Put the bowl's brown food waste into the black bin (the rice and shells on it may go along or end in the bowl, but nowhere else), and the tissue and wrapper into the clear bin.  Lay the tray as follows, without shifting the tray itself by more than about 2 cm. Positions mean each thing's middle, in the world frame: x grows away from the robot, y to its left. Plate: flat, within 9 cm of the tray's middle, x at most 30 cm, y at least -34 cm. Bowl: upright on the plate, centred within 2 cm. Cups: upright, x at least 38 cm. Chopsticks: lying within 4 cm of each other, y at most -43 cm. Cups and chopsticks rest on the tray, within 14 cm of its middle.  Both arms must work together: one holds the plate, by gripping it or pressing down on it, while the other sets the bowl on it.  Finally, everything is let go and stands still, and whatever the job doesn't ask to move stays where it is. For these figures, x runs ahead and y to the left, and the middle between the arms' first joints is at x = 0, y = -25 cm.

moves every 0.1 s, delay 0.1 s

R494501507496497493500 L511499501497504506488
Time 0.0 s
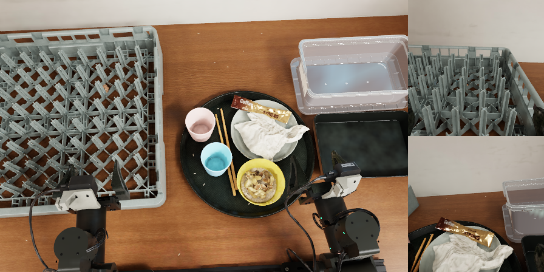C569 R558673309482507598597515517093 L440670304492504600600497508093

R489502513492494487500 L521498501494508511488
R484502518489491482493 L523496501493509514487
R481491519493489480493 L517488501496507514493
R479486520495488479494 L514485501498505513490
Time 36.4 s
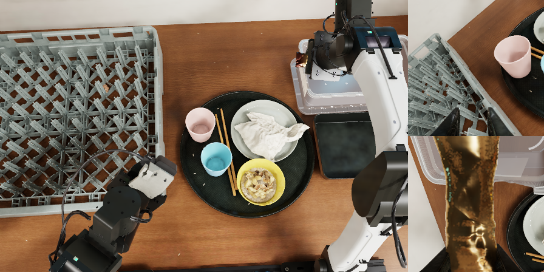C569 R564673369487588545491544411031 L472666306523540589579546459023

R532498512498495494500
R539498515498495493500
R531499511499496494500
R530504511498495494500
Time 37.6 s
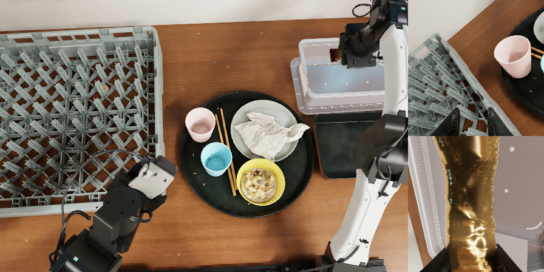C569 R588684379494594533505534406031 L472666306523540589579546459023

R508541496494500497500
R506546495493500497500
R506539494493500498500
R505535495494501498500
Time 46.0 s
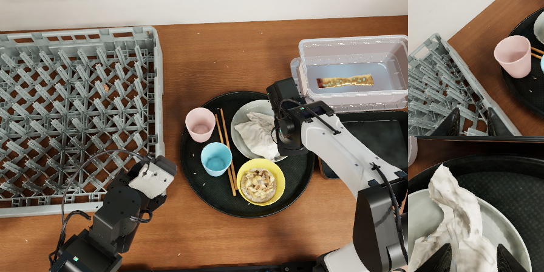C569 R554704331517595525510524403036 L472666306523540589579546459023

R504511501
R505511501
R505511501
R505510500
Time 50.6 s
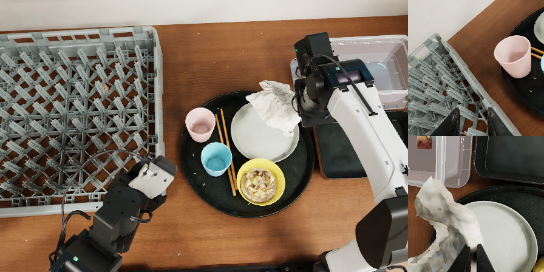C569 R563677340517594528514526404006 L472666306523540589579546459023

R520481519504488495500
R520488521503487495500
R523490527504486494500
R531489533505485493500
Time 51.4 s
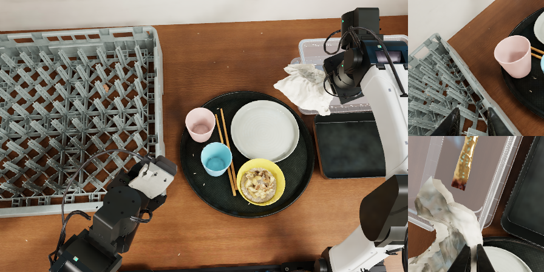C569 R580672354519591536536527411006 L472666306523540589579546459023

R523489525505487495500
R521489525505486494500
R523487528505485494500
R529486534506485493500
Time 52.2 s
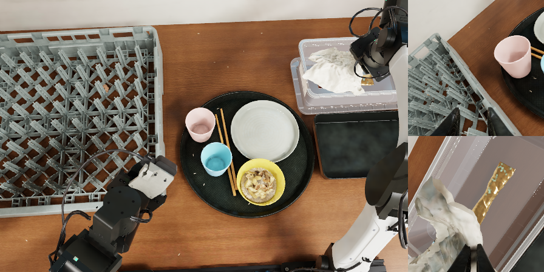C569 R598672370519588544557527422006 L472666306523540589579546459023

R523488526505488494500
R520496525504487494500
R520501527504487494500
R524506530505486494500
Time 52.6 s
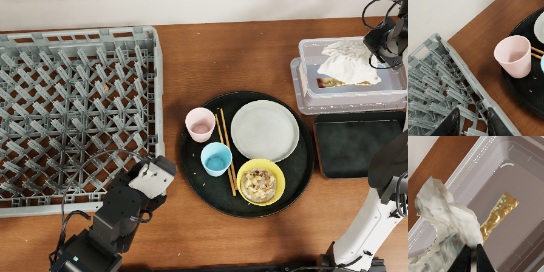C569 R607672378518585549566526430006 L472666306523540589579546459023

R519518523503489495500
R510526515502492496500
R501529509501494497500
R497528503499496499500
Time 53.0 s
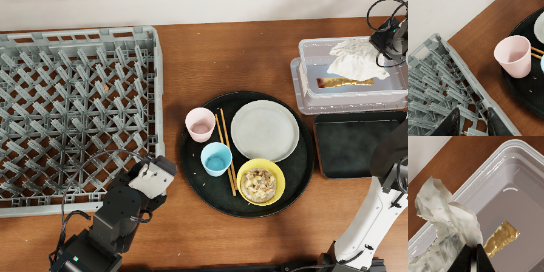C569 R614679385519583553573524436006 L472666306523540589579546459023

R496527501498497500500
R496524502
R496523502499498500500
R495522501
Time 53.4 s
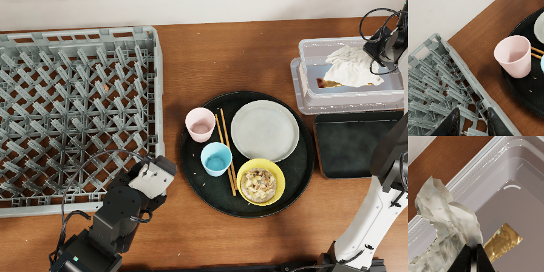C569 R614688385518583552574523437006 L472666306523540589579546459023

R496518501
R496514501
R496512502499498500500
R496512502
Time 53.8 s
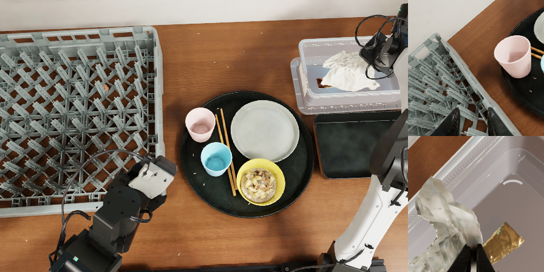C569 R614693385518584551574522437006 L472666306523540589579546459023

R497512502
R497511502
R496508501
R496506501
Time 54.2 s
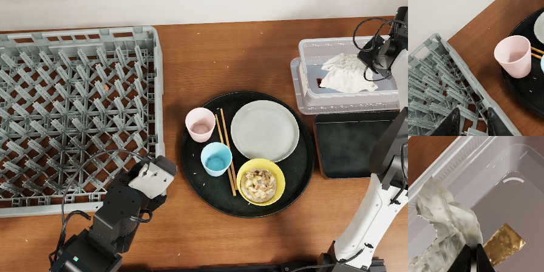C569 R614696385518585550575522437006 L472666306523540589579546459023

R496504501
R496503502
R496503502
R497503502
R497503502
R496503502
R496503502
R496502502
R497502502
R497502501
R497502502
R496502502
R496502502
R496502502
R496502502
R497502502
R497503501
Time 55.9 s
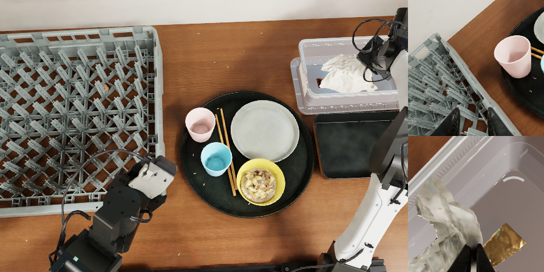C569 R614696385518585550575522437006 L472666306523540589579546459023

R498503500
R498502500
hold
hold
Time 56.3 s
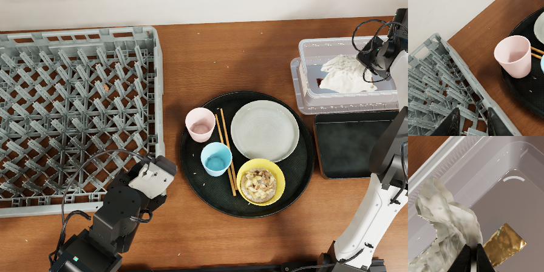C569 R614697385518585550575522437006 L472666306523540589579546459023

R499501500500500500523
R499501500500500500523
R499501500500500500513
hold
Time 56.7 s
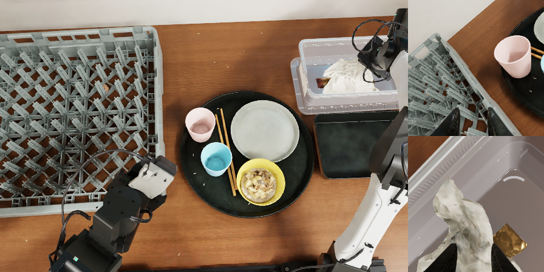C569 R614697385518585550575522437027 L472666306523540589579546459023

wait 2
R500485504503500500500
R501470507506500499500
R500447500506499498500
R499424493506499498500
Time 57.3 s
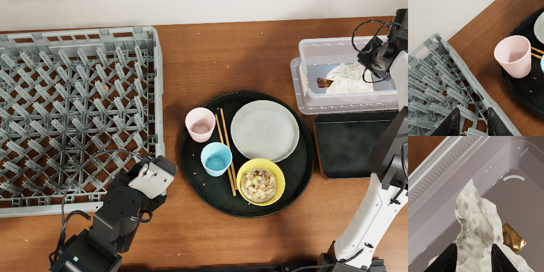C569 R614697385518585550575522437028 L472666306523540589579546459023

R500426496508499498500
R494428492510495497500
R486440481508491497500
R478452469504488498500
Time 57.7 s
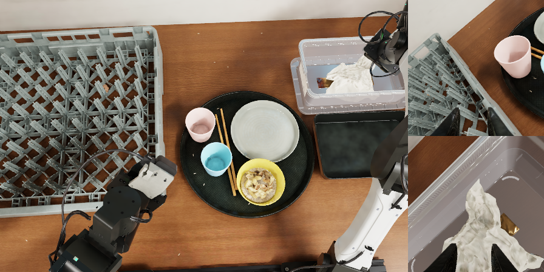C569 R612685382516585550576522439028 L472666306523540589579546459023

R482465474503490499500
R480474474502488499500
R476482470500487500500
R471483465500485500500
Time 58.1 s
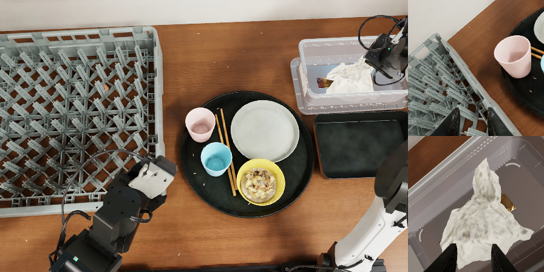C569 R606680372511586551582521447028 L472666306523540589579546459023

R476478474502487499500
R474477474503486499500
R471480470502485499500
R467483465501483500500
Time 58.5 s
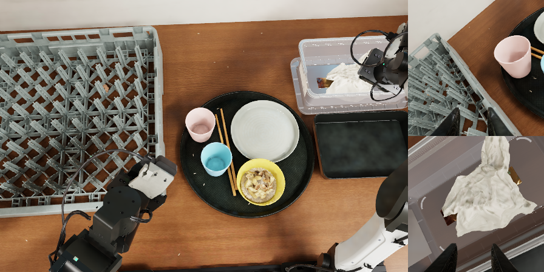C569 R599680363504587549588521457028 L472666306523540589579546459023

R473482473502486500500
R474482473502486500500
R472486469501485500500
R468487464500483500500
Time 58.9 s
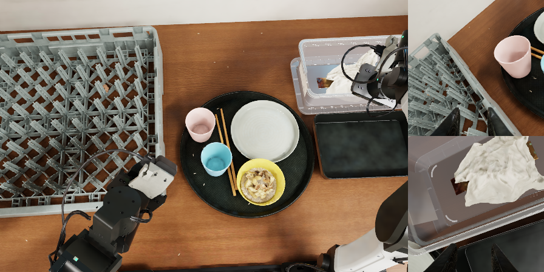C569 R592679353496588547593520468028 L472666306523540589579546459023

R473485473502486500500
R473486474502486500500
R472490470501485500500
R468492464500484500500
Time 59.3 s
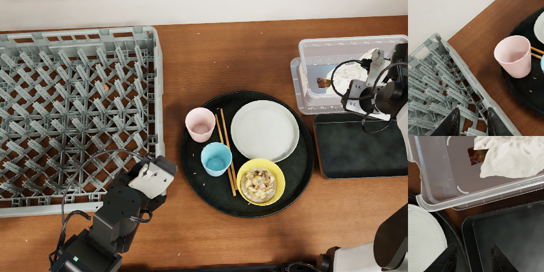C569 R584679343490590543596520481028 L472666306523540589579546459023

R474489473502487500500
R474490473502487500500
R472493471501486501500
R468497465500484501500
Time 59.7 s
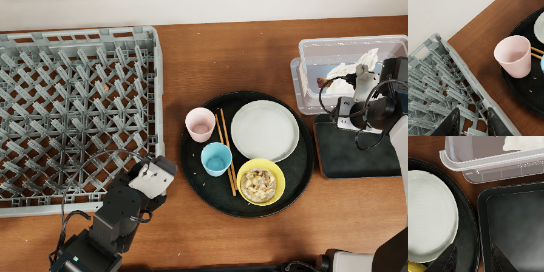C569 R576680334484591539598520493028 L472666306523540589579546459023

R474494473501487501500
R474495473501486501500
R472497471501486501500
R468499466500484501500
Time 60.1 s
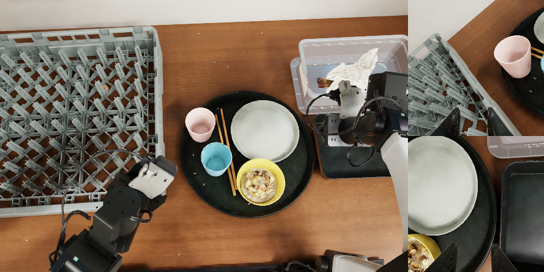C569 R568682325478591534598521506028 L472666306523540589579546459023

R475497473501487501500
R476499474500488501500
R474503471500487501500
R471505468499486502500
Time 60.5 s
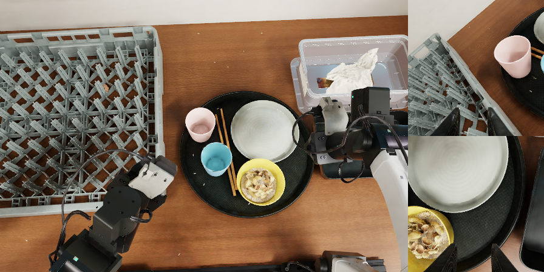C569 R559684316474592528596521519028 L472666306523540589579546459023

R476502474500489502500
R484506482500492502500
R490511488501495501500
R492513492502496501500
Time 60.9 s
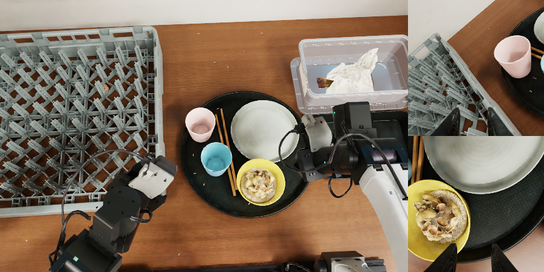C569 R553688308470593522593523529028 L472666306523540589579546459023

R493509494502497501500
R494505496502498501500
R495503497503498501500
R496502497503498501500
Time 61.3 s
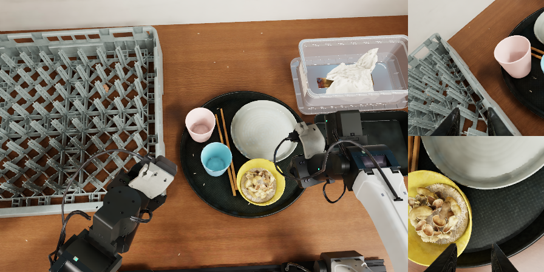C569 R552694306470593521592523531028 L472666306523540589579546459023

R496502497502499501500
R496501498503498501500
R496501498503498501500
R496499498502499501500
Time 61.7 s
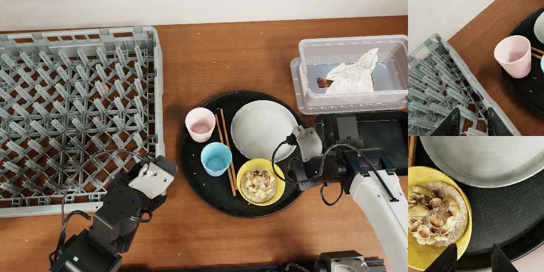C569 R551697305470593521592523532028 L472666306523540589579546459023

R497496499502499501500
R497495500503499501500
R497494501503499501500
R498494500503499501500
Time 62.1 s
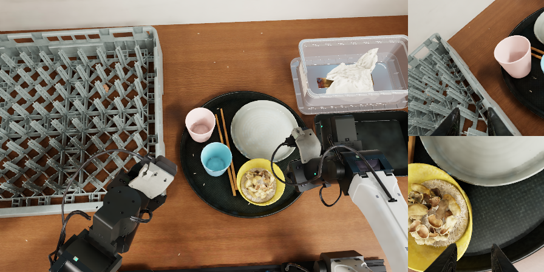C569 R551698305470593520592523532028 L472666306523540589579546459023

R498494500503499501500
R498494500503499501500
R498494500503499501500
R498494501503499501500
R498493501503499501500
R498494501
R498495500
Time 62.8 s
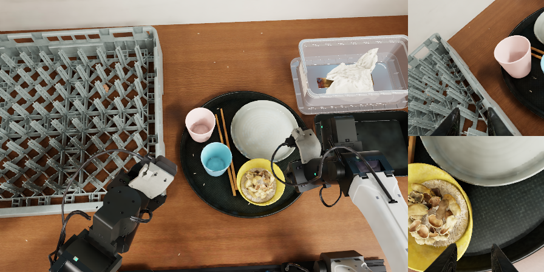C569 R551697305470593521592523533028 L472666306523540589579546459023

R498495501
R498495500
R498495501
R498495501
R498495500
R498495500
R498495500
R498495500
R498495500
R498496500
R498498500
hold
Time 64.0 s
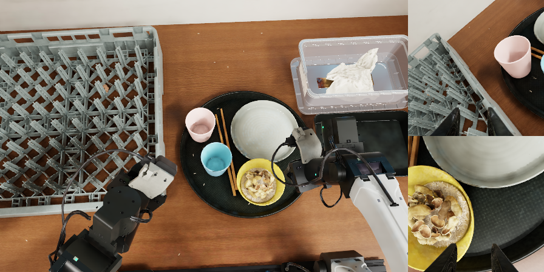C569 R551696305469592522592523533028 L472666306523540589579546459023

hold
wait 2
R497508502
R495515502
R495521501
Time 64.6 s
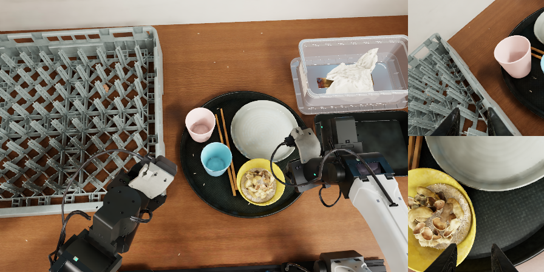C569 R550697306468592524591522535028 L472666306523540589579546459023

R498519498496502500500
R498517499496503500500
R498515501497503500500
R498515501497503500500
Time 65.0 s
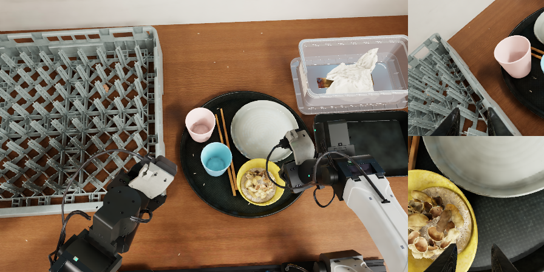C569 R548701306468592524590523536028 L472666306523540589579546459023

R499514500497503500500
R499513500497502499500
R499514500497502499500
R500514500497503499500
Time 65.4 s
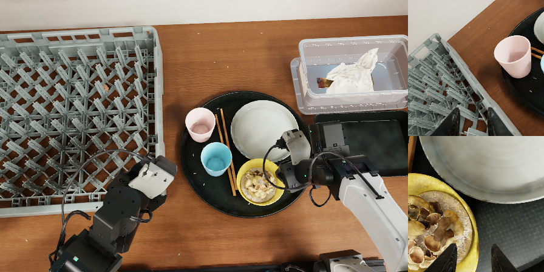C569 R547704307467591524590523536028 L472666306523540589579546459023

R502511499497503499500
R502508498497503499500
R503506499498503499500
R503506499498503499500
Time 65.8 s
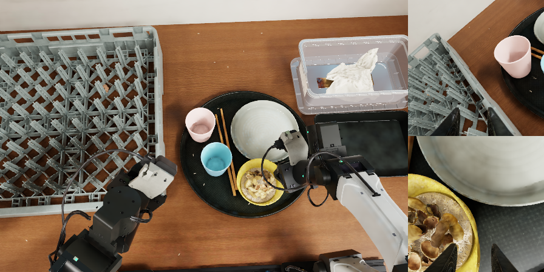C569 R546706307467591523590523536028 L472666306523540589579546459023

R503506499498502499500
R503506499498502499500
R503505499498502499500
R503505499498502499500
R503505499498502499500
R503505499498502499500
R503505499498502499500
R503505499498502499500
R502504500498502499500
R502502501
R502501501
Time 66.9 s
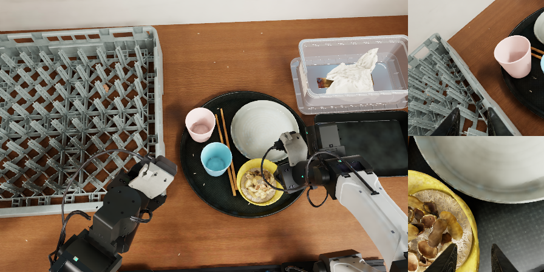C569 R546707307467592522590524535028 L472666306523540589579546459023

R502500502
R502500502
R502500502
R502500502
R502500502
R502500502
R501499502
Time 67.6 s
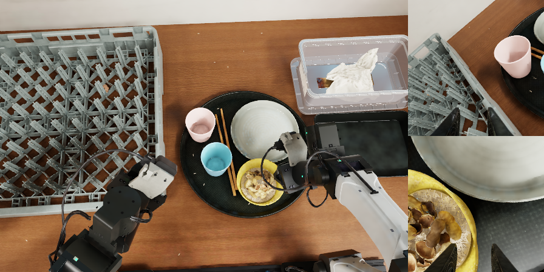C569 R546707307468592521591524534028 L472666306523540589579546459023

R501499502
R500499502
R500499501
R500498501501500500482
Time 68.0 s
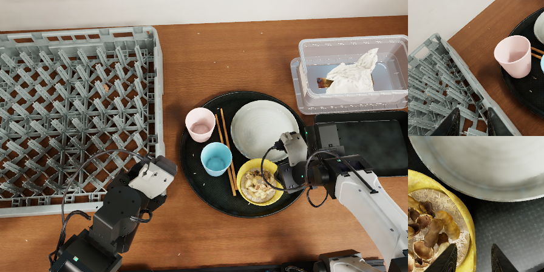C569 R547707307468592521591524534028 L472666306523540589579546459023

R500498501501500500482
R500498502501500500491
R500498501
R500498502
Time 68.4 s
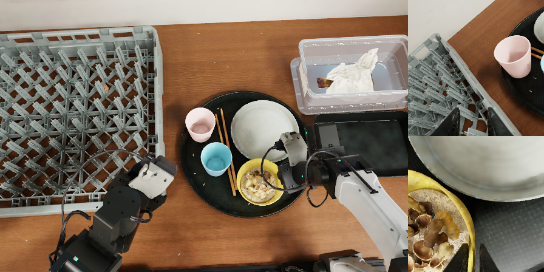C569 R547707307468592521591523534010 L472666306523540589579546459023

R500498501
R500498501501500500490
R500498502501500500490
R500498501501500500495
R500498501501500500496
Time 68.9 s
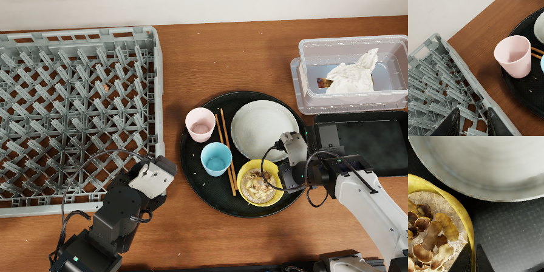C569 R547707307468592521591523534005 L472666306523540589579546459023

R500498501
R500498501
R500498501
hold
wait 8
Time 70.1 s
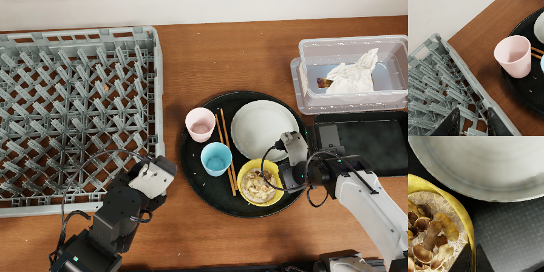C569 R547707307469592522591523534005 L472666306523540589579546459023

hold
R498491506503500501496 L513503501497504506500
R498482511506500501496 L527505502493509512500
R498467510506500501496 L532503503492510515500
R498455508505500502496 L528497505495509514500
R497449507504500502496 L524494505497508512500
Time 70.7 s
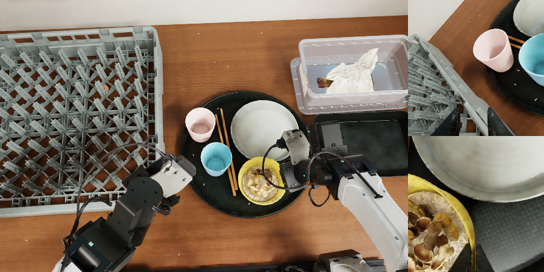C569 R547702307469592524592522534005 L481670306526552581568550446023

R497463508504500502496 L515493504500505508500
R506468510503500502496 L517494503499505508500
R516469510 L520496503497507510500
R520465513501500502496 L524493504497508510500
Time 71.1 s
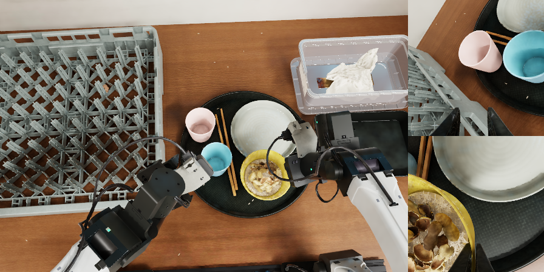C569 R549691308470592526592521533005 L488672307526559576558554438023

R525474519503499502496 L525495504497508511500
R529488519501499502496 L525496503497509511500
R534497518 L526494505497509511500
R521498513500497503496 L517494504499506508500
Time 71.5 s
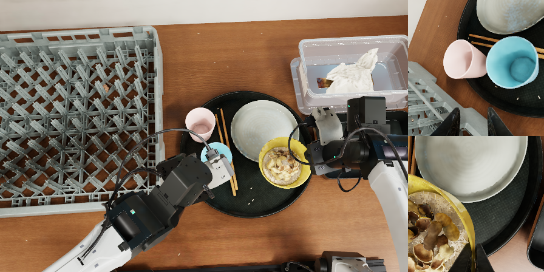C569 R560685313472592528594520528005 L496673307525568569544555429023

R521497514501496503496 L519495504498506508500
R524498516501497503496 L521496503497507509500
R533499520500498503496 L527497504496509510500
R521499514500497503496 L519497503498506507500
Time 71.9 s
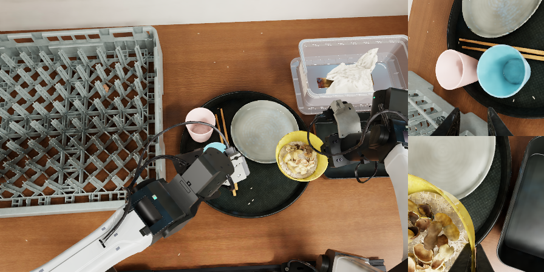C569 R570685317472592527594521526005 L502674308522574563533555423023

R522499514501497503496 L520497503498507507500
R526499516501498503496 L522497502497508508500
R535501520501499503496 L528498503496510510500
R522501514501498503496 L521498502497507507500
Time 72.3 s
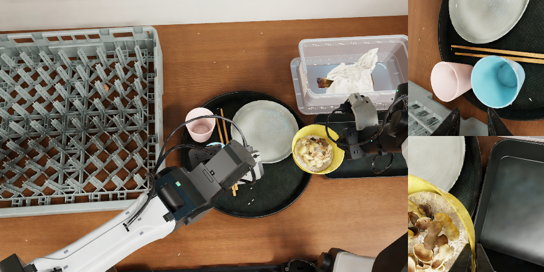C569 R580686321473593526595521524005 L509674309519579558521554419023

R522500514501498503496 L522498502497508507500
R526499516501498503496 L523499501495508508500
R536501520501500503496 L530501502494510509500
R524502514501499503496 L522502501496508506500
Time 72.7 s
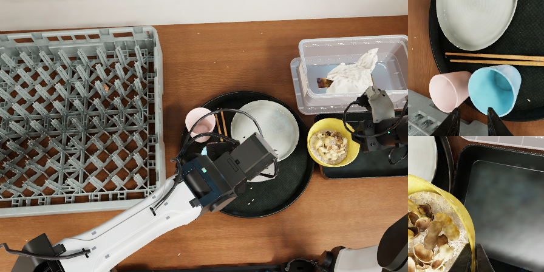C569 R590687325474593526595521522005 L515675310514584552509551415023

R524502512501498500496 L524505501496508506500
R529501512501498497496 L526508501495509508500
R540502514501499495496 L533512502494510510500
R529504508500500496496 L524511500495508507500
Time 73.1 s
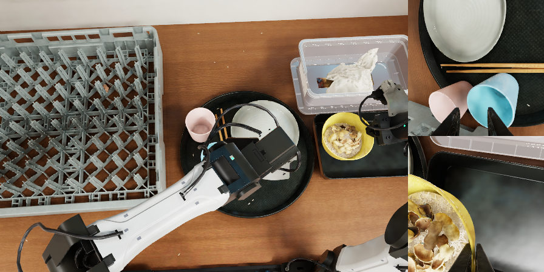C569 R599688329476593528596518522005 L522678311510588547498547412023

R527504505499499494496 L522517501496507504500
R529503505500498490496 L522523503497506503500
R535503507501499488496 L525531503497506504500
R530504505500499490496 L521528501497505504500
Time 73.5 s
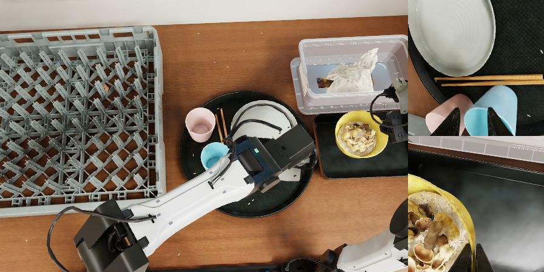C569 R607688331482595528597512521005 L527683311507590543491543410023

R525504503499499491496 L516524501498503502500
R522504504499499492496 L515518503
R521503504500499493496 L513518503
R520503503500499494496 L510519500
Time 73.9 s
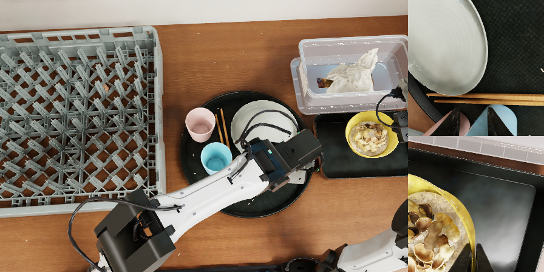C569 R615689331494596528598500521005 L533692313505591541487542410023

R517503503500499495496 L507519498
R515503503500499496496 L504519497
R513503503500499496496 L503519497
R512503503499499497496 L501520496498501502500
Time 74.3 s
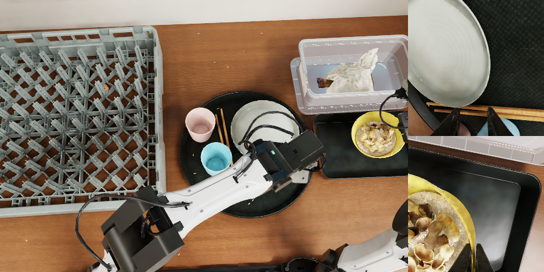C569 R619689332499596529597494522005 L535695314507590542487543410023

R512504503499499497496 L501520496498501502500
R512504503 L501520496498501503500
R511503503500499498496 L500518496498501503500
R509502504 L500515496498501502500
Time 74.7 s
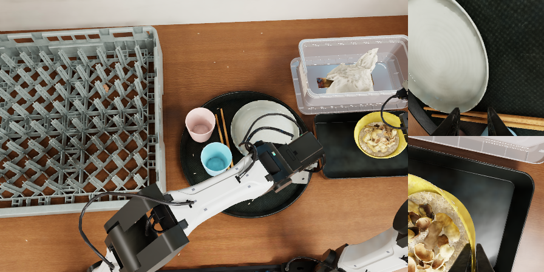C569 R621689331502596528597492522005 L536698314507590542487543410023

R507501504 L499512496498501502500
R506502503 L499511496498501502500
R506502504 L498511495498501502500
R505502504 L498511495498501502500
R505502504 L498510496498501502500
